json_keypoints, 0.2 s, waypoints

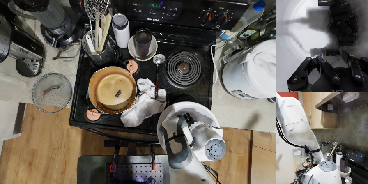R 378 -305 21, 18 -10 -98, 83 56 9, 54. Camera 446 -33 861, 11 -1 -99, -3 -100 1
{"arm": {"points": [356.8, -293.0, 138.6, 347.4, -325.6, 17.7, 408.7, -284.3, 24.6]}}

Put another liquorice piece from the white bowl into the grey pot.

{"arm": {"points": [357.1, -293.2, 138.8, 349.3, -324.9, 18.1, 407.4, -285.7, 24.5]}}
